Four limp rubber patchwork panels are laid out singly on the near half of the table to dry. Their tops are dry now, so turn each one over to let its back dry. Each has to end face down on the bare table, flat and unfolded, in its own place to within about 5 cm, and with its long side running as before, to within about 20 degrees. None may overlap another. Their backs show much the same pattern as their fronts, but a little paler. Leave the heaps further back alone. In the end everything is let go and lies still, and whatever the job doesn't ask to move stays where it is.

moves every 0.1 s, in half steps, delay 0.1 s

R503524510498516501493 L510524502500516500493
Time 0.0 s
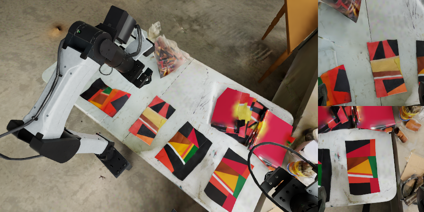C565 R581620243529589534573502432098 L480619334532589532572499430098

R506548521500532503493 L519548505500532500493
R510566528498546504490 L528566506502546499490
R517564530501554502493 L536564510506552495494
R525556528505560496490 L538556513508556491490
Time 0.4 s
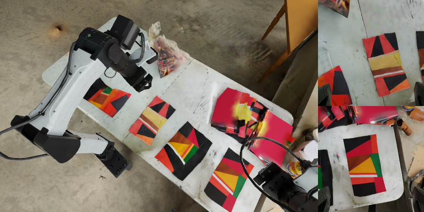C565 R580629247528592528565503424088 L482628334533592523562497422088

R528558529503564495493 L542554515510558490493
R528562529502566496490 L544556516510560490490
R529564530502566496493 L544562516507560492493
R531566529502566499490 L542564515505560491490
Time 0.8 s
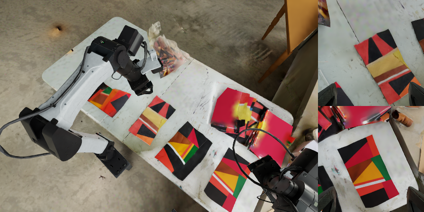C565 R581640252533592519543503410075 L486640335539591514540497408076

R528566526500566497493 L541564513505560491493
R527566527500564497490 L540564512505560491490
R523568525500564497493 L540564509505560491493
R520570525500564497490 L540566509504560489490
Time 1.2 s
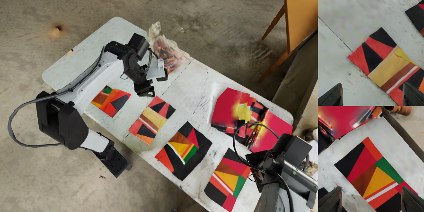C565 R584652257535593508516502401063 L491652337542591503514497401063

R519570523500564497493 L539566504502560490493
R519570523497562497490 L541568503502560490490
R518570522497562497493 L540568502502560490493
R519568523497562497490 L538568500501560492490
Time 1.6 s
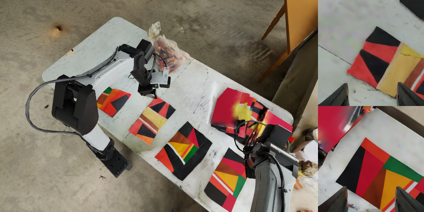C565 R585665262533594497488501401051 L495664339542590492488497401051

R520560528499562496493 L539568497500562490493
R518532519499546493500 L530540496500546490500
R515528516499542493493 L531530501501542489493
R512526511498538494493 L530520502503538488493
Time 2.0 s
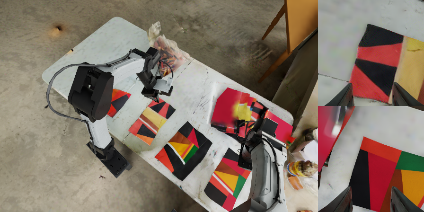C565 R587676267530595488463500407041 L498676340538590481464495407041

R512530511495536497500 L532526502501538489500
R507524505493528498500 L525520496498528491500
R504520499493524498493 L521516494497524493493
R503514497493520498493 L520510497497522493493
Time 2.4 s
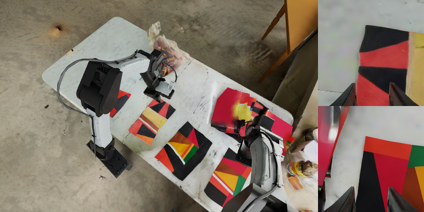C565 R589681270528595485449502414035 L501681341537590477450498413035

R502514499492518499500 L520510497497520493500
R500516497490516500500 L518512493495520494500
R498516494490516500500 L515512490493518495500
R497514493488514502500 L517510492493516495500
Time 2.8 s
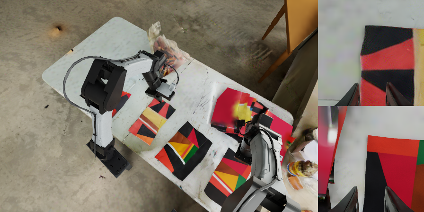C565 R590684272527595484441503419030 L503684341535590475443499418030

R495514491488514502500 L517510492493516495500
R495512491488512502500 L512508490493514495500
R492508486488508502500 L510502490493510495500
R492502483488506502500 L508496488493508495500
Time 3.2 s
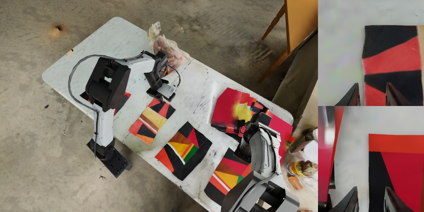C565 R590686273526595482436503423030 L504687342534590473438500421030

R492498483488502502500 L510494490492504496500
R492498483488502502500 L510494490492504496500
R492498483488500502500 L508494488492504496500
R493500485488500502500 L504496486490502498500
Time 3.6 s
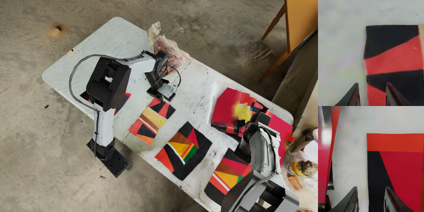C565 R590686273525595481435502424030 L504686342535590473437501422030

R496500488490500500500 L502498486492502499500
R500500490494500499500 L500498490
R501498494 L499498496
hold
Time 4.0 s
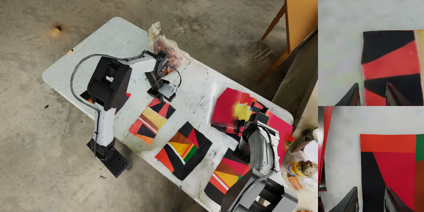C565 R589686271525594477435499424030 L505686341535588469436499423030

hold
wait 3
R505516506 L503516507
R510532512 L508532514
R510542512 L508542514
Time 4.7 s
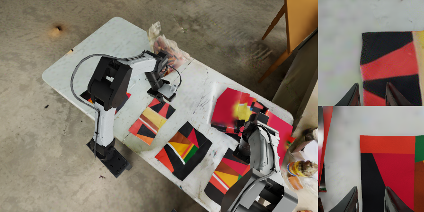C565 R589687271525594477435498424030 L505687341535588468436497423030

R509548511 L507542512
R508536509 L506528511506500498500
R506528508 L505522509506500498500
R507522505 L500518503
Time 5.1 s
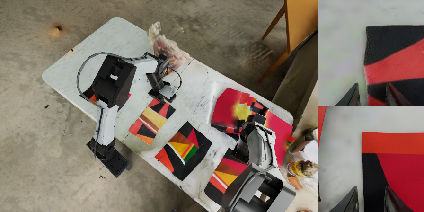C565 R590691272525594477435498424030 L506692342535588468436498423030

R505520503 L499518498
R503518500500498500494 L496516495500500500494
R502516499498498501494 L497512497500500500494
R502516499498498501488 L496512495500500500488
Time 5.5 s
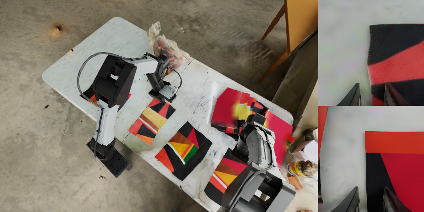C565 R590692273525594477435499424026 L506692343535588469436499423026

R502514499498498501488 L497512497501500502488
R502512499500498500489 L497512500501500502489
R501508502500498500491 L498512501503500500491
R501508502500500500493 L498512501503500500492
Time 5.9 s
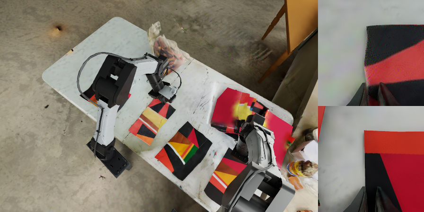C565 R590693273526594477436499424011 L506692342536588468436498423012

R497508500498500501495 L497512500503500503494
R499508498498500501495 L496512498503500503495
R499506498498500501495 L496512498503500503495
R499506498498500501504 L496512498503500503495
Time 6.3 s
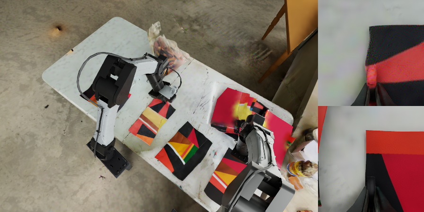C565 R590693273526594477436499423009 L506692342536588468436499423009

R496484498 L495482497503500503504
R496460495 L492454493
R494440492 L490426490
R492418491 L487400487
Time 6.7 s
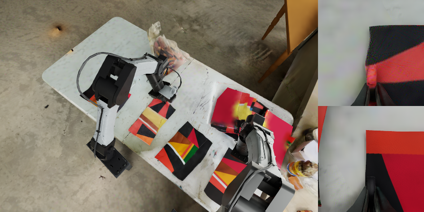C565 R590693273526594477436499423009 L506692342536588468436498423009

R490402488 L490376490
R489388486 L488370492
R490400488506500498500 L487402490
R494420492506500498500 L486436488
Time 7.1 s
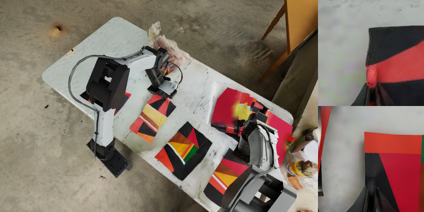C565 R589687271524594474436496424009 L506679341537588469436500423009

R496440495506500498500 L487464490
R499452498 L489472493
R498452501506500498500 L494472499
R498452501506500498500 L496472501
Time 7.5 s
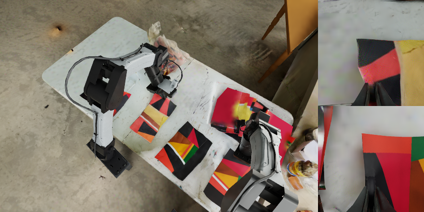C565 R589684270524594474436495423009 L505676340535588467436497423009

R500456503507500497500 L497472503
R501468504506500498500 L498476504
R500486503 L500484503
L500496503
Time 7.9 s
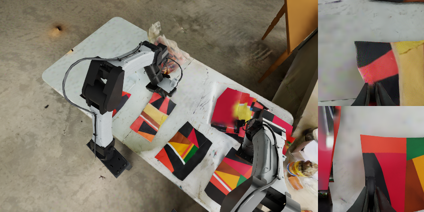C565 R589677270526594477436499423009 L504672340535588469436499423009

R498506501
R498508501 L501504502
R498506501 L501504502
R498506501 L501504502
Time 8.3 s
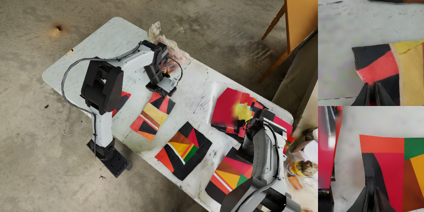C565 R589677270526594477436499423009 L504672340535588469436499423009

R498506501
R498506501
R500506500
R500506500
R500506500
R500506500
R500506500500500500508 L508528514499500498508
R500506500 L518554526
R500506500 L517552525
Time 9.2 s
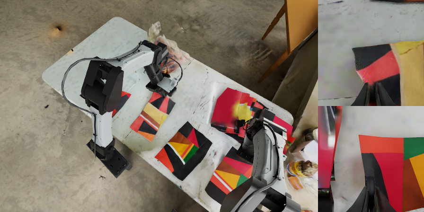C565 R589677270525594477436499423009 L505673341535589470436499423009

R500504500 L520566525
R500504500 L521570529
R499504498 L513578516
R499504498 L502580499
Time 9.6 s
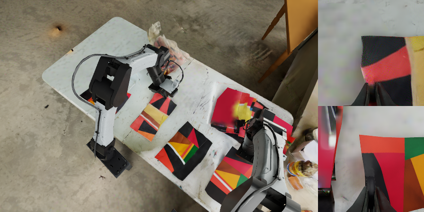C565 R589677271525594478436499423009 L507682344535588469436499423009

L494560489
L494538489498500501520
L500520497500500500520
L499516496497500500513
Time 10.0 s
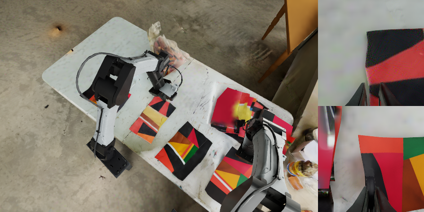C565 R589678270525594477436499423009 L507689344536589470436500423022

L497516493
L495516491
L497516490
L496498488497500505500
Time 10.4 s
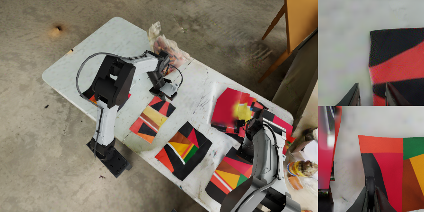C565 R589678270525594477436499423009 L507690345536589471436501423029

L495484491498500507500
L497470493501500507500
L496462495502500506500
L498456501504498505500
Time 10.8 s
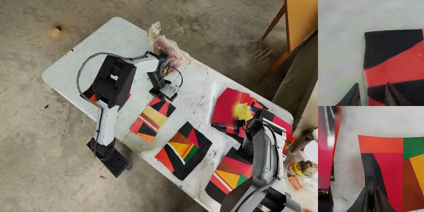C565 R589678270525594477436499423009 L507690343534589469435498424029

L500454503505498503500
L503462503509498505500
L504472502511500507500
L506480501513500507500
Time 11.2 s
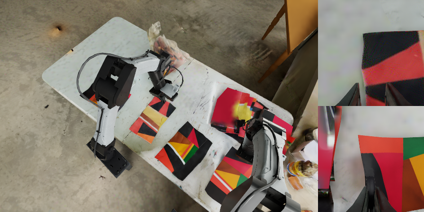C565 R589678270525594477436499423009 L507689343531590469436496424029

L504484502513498507500
L502482506512498506500
L499480508510498502500
L499478508508498501500
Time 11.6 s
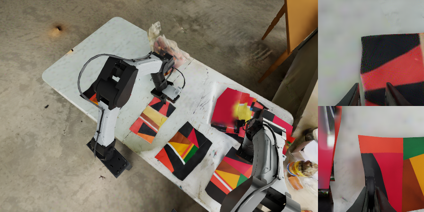C565 R589678270525594477436499423009 L507689342527592471435495424029

L499476508509498498500
L501476507509498498500
L501476507509498498500
L501478507506498498500
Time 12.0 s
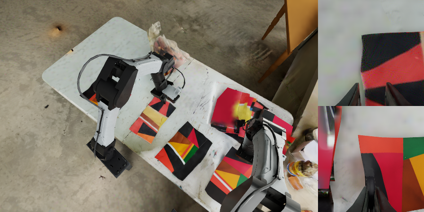C565 R589678270525594477436499423009 L507689342527592473436496424029

L501488504
hold
hold
hold
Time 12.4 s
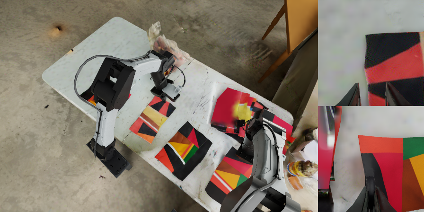C565 R589678270525594477436499423009 L508686343528593475436499423029

L495516504500498500500
L493530508500494500500
L494540505
L497544503
L499540506
L499538506
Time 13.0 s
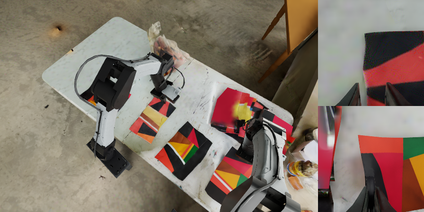C565 R589678270525594477436499423009 L507689343529593476437500422029

L498534504
L494532499
L493530498494500505494
L492528496494500505494
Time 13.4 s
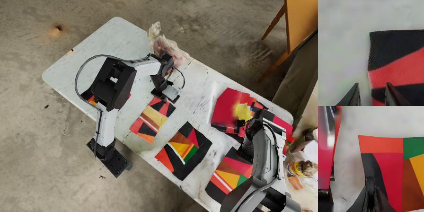C565 R589678270525594477436499423009 L508690344530593478437502422028

L492528496494500505488
L493526498493500503488
L493522498494500502489
L496512501498500501492
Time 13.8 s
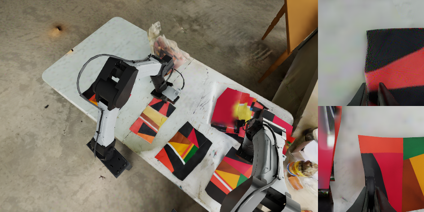C565 R589678270525594477436499423009 L508692343529593476437500422013

L497512500498500501493
L496512498500500503495
L496512498500500503495
L496512498500500503495
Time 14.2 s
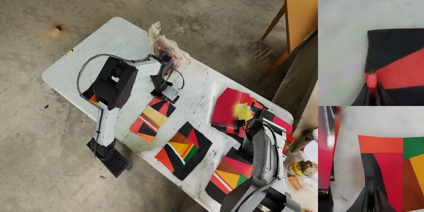C565 R589678270525594477436499423009 L508692343529593476438500422009

L495482497500500503504
L493454495
L491426492
L490400488
L492378486
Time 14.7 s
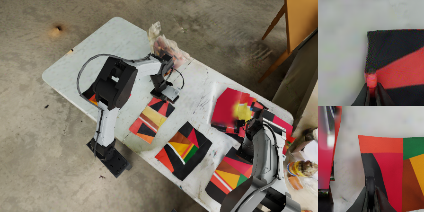C565 R589678270525594477436499423009 L507691343527593475438497422009

L493360485
L494380487505500493500
L497410487503500495500
L497440487
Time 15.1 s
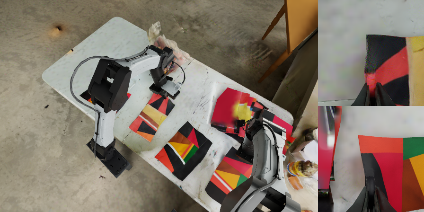C565 R589678270525594477436499423009 L506679342526593475438496422009

L499452493
L503452497505500493500
L504452499507500492500
L504456499507500492500
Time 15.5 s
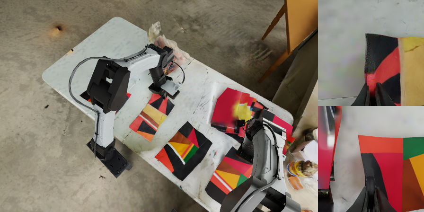C565 R589678270525594477436499423009 L505678341525593473438494422009

L506464501505500493500
L506480501503500495500
L504496499
L502506496
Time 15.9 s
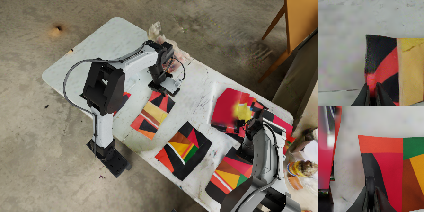C565 R589678270525594477436499423009 L505672342527593477438499422009

L502506496
L502506496
L502506496
L500504497
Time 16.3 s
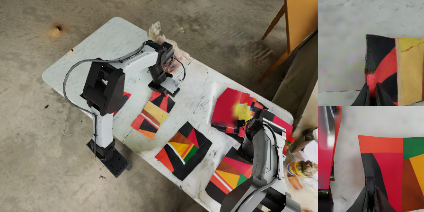C565 R589678270525594477436499423009 L505672341528593476438499422009

L502504499
hold
hold
hold
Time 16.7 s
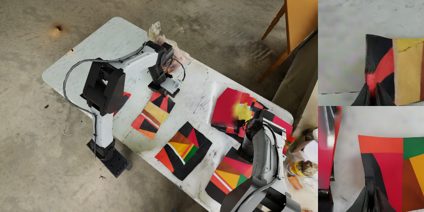C565 R589678270525594477436499423009 L505673341528593476438498422009

hold
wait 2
R508472509506500495500 L501496502500500500508
R514444517514500489500 L503494503
R518422526519500485500 L503490503502500499500
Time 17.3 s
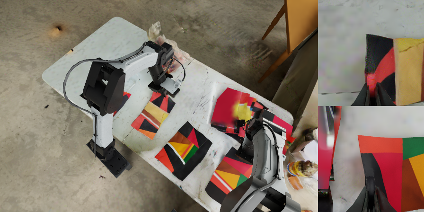C565 R589677271525594477436499423009 L505673341528593476438499422009

R523400532525498480500 L506480508505500496500
R528382534530498476500 L510470512506500495500
R524388530527498476500 L513464516508500494500
R519396523530498473500 L519444523512498490500
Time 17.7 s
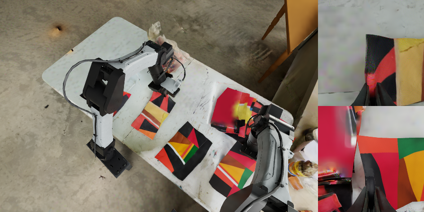C565 R591667275531594486436510424009 L506672342529593477438500422009

R514404514530498471500 L521430527516498487500
R510416510529498472500 L524414530520498487500
R509428511526498474500 L525406531522496485500
R510440512524498476500 L525404531522496485500
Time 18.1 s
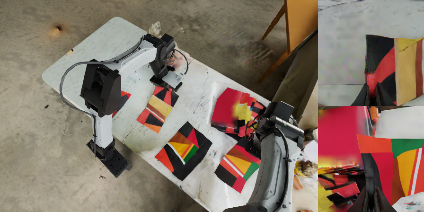C565 R592656275539592496438523425009 L509662346535592485438511422009

R511458514518498481500 L516432520512496490500
R518454522516498482500 L518434522512496490500
R525442531517498483500 L520432525516496487500
R528436534519498482500 L524428527518496488500
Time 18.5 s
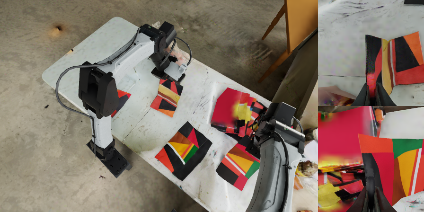C565 R592653276542591500439529426009 L512651351541591494440522423009

R525434528515498483500 L517426517525494483500
R517444517510498487500 L508428504527494479500
R499448493505498491500 L495432491522494482500
R484448474502498490500 L493436488516494487500
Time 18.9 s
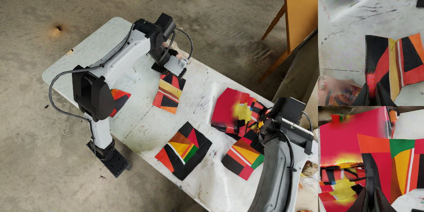C565 R594646279546588506441536428009 L513642352548588504444534425009

R481428469502498490500 L499444496508494491500
R482402471505498491500 L502454499502492496500
R483410473507498489500 L504462505500494497500
R483430473507498489500 L506466508
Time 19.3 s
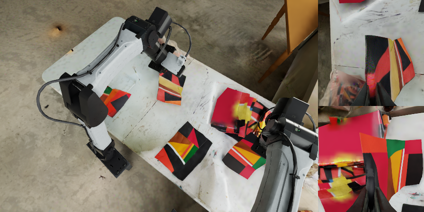C565 R591640275546589505441535427009 L512633350552585509447540425009

R473480460505498491500 L495500491
R469516455504500492500 L484528474
R478524466504500492500 L483534473
R485522478510500490500 L479524468
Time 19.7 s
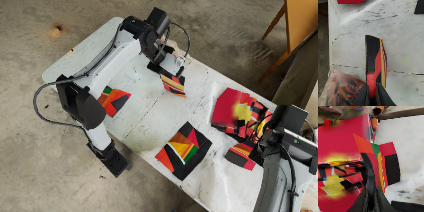C565 R585641267544590503441531426009 L509635346551586507447537424009

R489522483513500487500 L478518466509498495500
R488518482513500487500 L478520466507498497500
R487510480513500487500 L478526466506496495500
R485504481513502487500 L479532468508494494500
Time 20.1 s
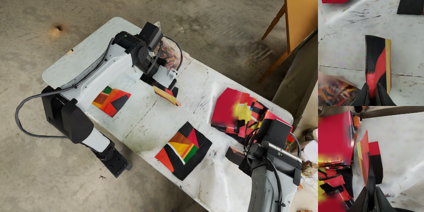C565 R581649261543590501441529424009 L504639338550586507447537424009

R482506478511502488500 L479540468506494495500
R483512475510502490500 L479540468506494495500
R484518477510500490500 L480540472508494494500
R486520476510500490500 L480544472508494494500
